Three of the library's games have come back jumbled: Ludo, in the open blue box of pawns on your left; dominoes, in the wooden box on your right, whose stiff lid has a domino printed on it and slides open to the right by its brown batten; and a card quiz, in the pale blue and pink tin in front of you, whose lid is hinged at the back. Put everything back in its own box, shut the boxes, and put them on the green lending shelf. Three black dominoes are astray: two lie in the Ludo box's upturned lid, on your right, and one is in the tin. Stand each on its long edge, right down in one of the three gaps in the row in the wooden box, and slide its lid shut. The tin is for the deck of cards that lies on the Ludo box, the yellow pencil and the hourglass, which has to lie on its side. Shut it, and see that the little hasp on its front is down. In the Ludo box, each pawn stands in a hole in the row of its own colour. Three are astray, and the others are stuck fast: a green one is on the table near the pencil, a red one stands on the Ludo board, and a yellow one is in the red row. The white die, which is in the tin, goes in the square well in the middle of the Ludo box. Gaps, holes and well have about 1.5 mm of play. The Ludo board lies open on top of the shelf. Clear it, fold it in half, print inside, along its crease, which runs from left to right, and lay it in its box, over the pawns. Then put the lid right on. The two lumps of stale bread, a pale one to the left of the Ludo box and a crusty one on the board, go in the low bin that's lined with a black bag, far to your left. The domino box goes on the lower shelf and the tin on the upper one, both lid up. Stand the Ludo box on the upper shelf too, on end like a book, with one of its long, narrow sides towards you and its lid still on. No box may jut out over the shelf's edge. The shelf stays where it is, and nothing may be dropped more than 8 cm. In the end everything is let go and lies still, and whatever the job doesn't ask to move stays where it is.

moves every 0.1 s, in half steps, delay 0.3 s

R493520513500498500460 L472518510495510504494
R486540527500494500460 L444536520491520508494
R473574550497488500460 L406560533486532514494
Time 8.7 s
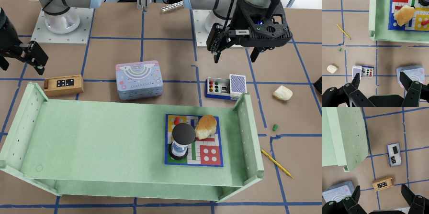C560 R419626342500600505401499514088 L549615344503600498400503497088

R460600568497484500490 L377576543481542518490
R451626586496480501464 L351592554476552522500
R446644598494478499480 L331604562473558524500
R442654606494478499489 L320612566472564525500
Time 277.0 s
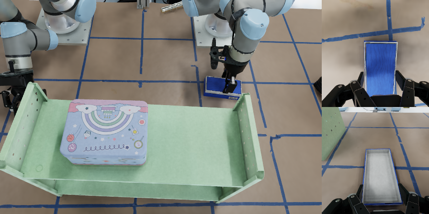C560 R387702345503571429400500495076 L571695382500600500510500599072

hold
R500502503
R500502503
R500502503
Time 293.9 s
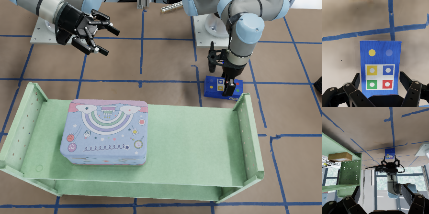C560 R472641381587540473530500595088 L572698382504600500511499599088

L467506501489502414500
L465504498486502406500
L466502496486502413500
L468500495487502420500
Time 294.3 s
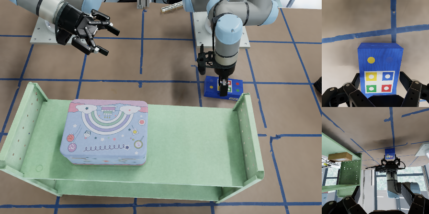C560 R472641381587540473530500595088 L570699382524597499510498599088

L476500496490502444500
L483500495494502464500
L489500496496502480460
L495500497497502490460
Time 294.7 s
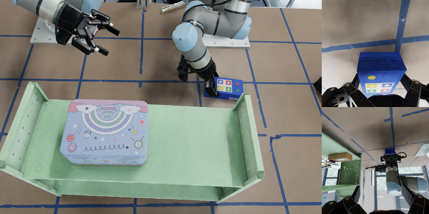C560 R472641381587540473530500595088 L566700383557582495510499600088

L497500497499500496460
hold
L500500500500500500460
L500500500500500500460
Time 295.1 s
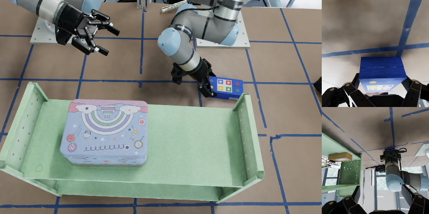C560 R472641381587540473530500595088 L565700382566575493511500599083

L500500500500500500460
L500500500500500500460
hold
hold
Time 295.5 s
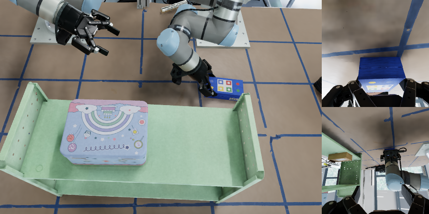C560 R472641381587540473530500595088 L564700382567574493511500599077

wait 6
L500472500
L497442500
L476398486500500516490
L453362471501498530490
L429334457502498544490
L414314448503498554490
L403302444503498562490
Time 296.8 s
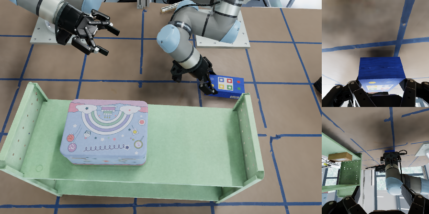C560 R472641381587540473530500595088 L564694382565575493510500599077

L398294441503498564490
L395292441502498566490
L394290439503498567490
L394290439503498567490
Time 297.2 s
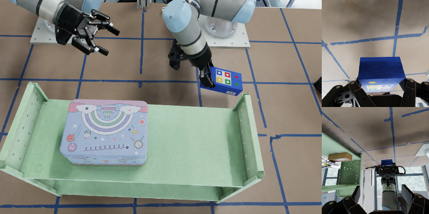C560 R472641381587540473530500595088 L554674376548587495509500600077

L394288439503498567490
L393288440503496567490
L393288440503496567490
L395290433503496567490
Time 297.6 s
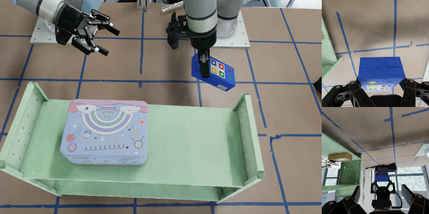C560 R472641381587540473530500595088 L541650368522597497508501600077

L396294425504496569490
L408318392504496572490
L419342362504496574490
L443386328504496574490
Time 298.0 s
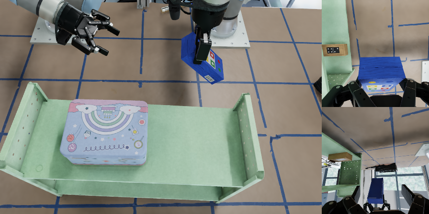C560 R472641381587540473530500595088 L528624360494600499506501600077

L463422298504496574490
L480454282504498572490
L491474270503498570490
L497490276503498564490
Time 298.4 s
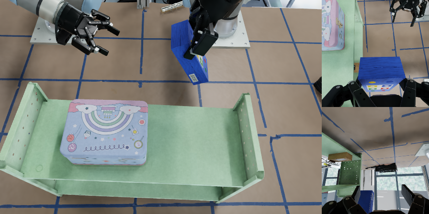C560 R472641381587540473530500595088 L518605345464593501504501600077

L500498284503496562490
L502522337501496546490
L502542385502498532490
L503548433499498518490
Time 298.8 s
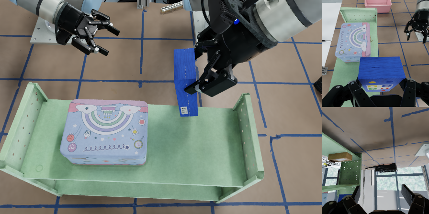C560 R472641381587540473530500595088 L515601319439579502503500600077

L502548465500500510490
L501534482
L501524492
L500514497500500500514
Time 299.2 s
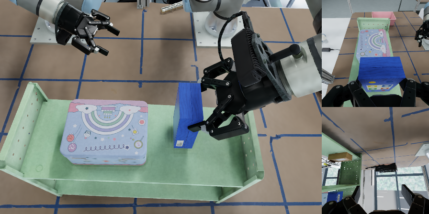C560 R472641381587540473530500595088 L515604303427568502502500600077

L499508498500500500512
L500506500500500500512
L500504500500500500512
L500502500500500500512
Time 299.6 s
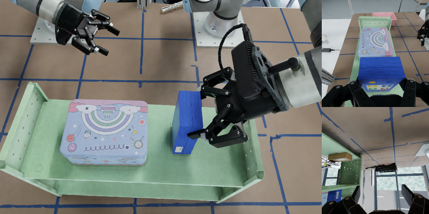C560 R472641381587540473530500595088 L516607301426567502502500600077

hold
hold
hold
hold
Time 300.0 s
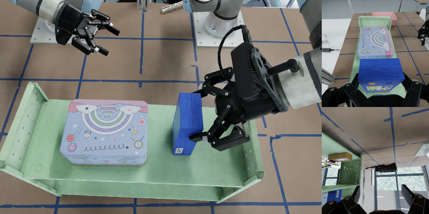C560 R472641381587540473530500595088 L516608301426567502502500600088

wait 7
L520482499
L540464499
L566440498
L586422498
L588422498
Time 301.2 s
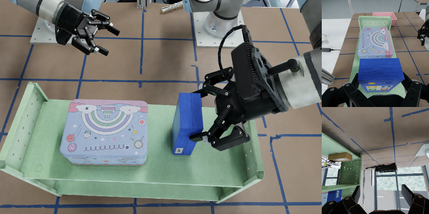C560 R472641381587540473530500595088 L516608301426567502502500600088

L584426499
L561446499
L540466499
L523482500
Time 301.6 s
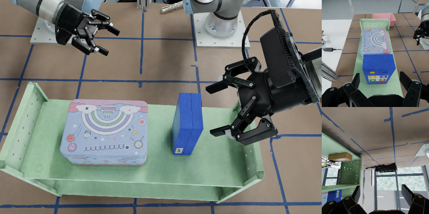C560 R472641381587540473530500595088 L525599301426567502502500600088

L512492498
L504498499
hold
hold
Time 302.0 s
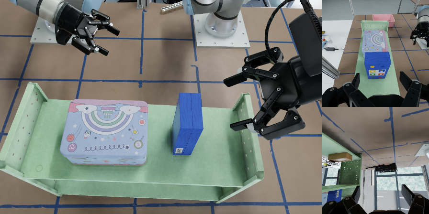C560 R472641381587540473530500595088 L531594301426567502502500600088

hold
hold
hold
hold
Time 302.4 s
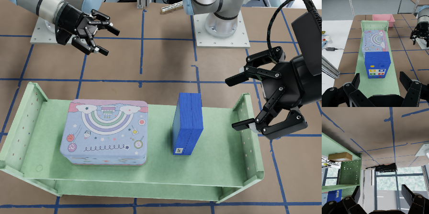C560 R472641381587540473530500595088 L531594301426567502502500600088

hold
hold
hold
hold
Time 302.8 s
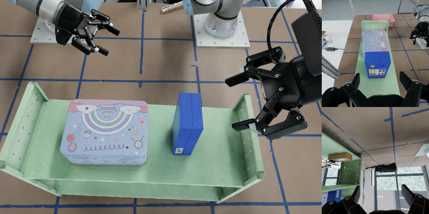C560 R472641381587540473530500595088 L531594301426567501502500600088

hold
hold
hold
hold
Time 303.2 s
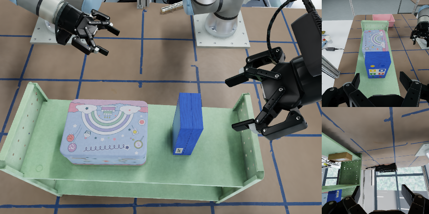C560 R472641381587540473530500595088 L531594301426567501502500600088

done
